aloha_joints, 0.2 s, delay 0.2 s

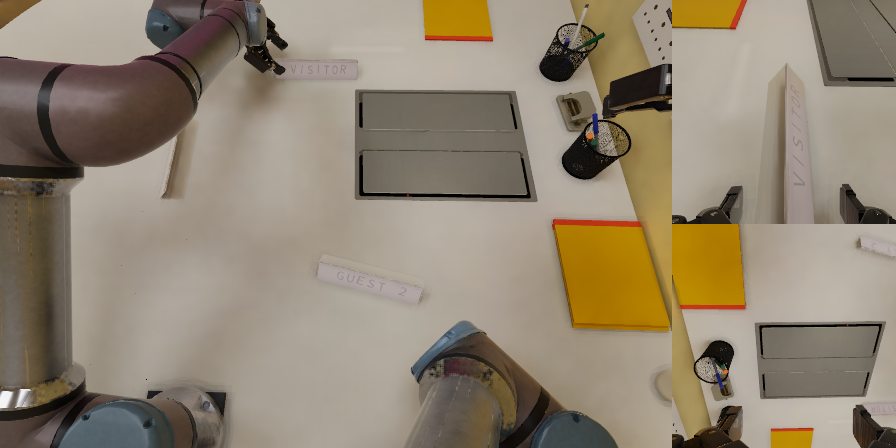R joints 46 -126 111 -94 -70 -40, 374 -332 412, 46 3 -89, 0 100 4, 88. L joints 84 -32 56 -119 -130 -97, 826 161 41, 0 -64 -77, -100 0 0, 78. Camera 76 2 765, 39 2 -92, 2 -100 -1
[1.469, -0.556, 0.984, -2.073, -2.273, -1.689, 0.89, 0.796, -2.206, 1.944, -1.635, -1.221, -0.696, 1.00]

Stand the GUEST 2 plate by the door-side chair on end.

[1.510, -0.954, 1.512, -2.355, -2.144, -2.008, 0.94, 0.796, -2.206, 1.944, -1.635, -1.221, -0.696, 1.00]
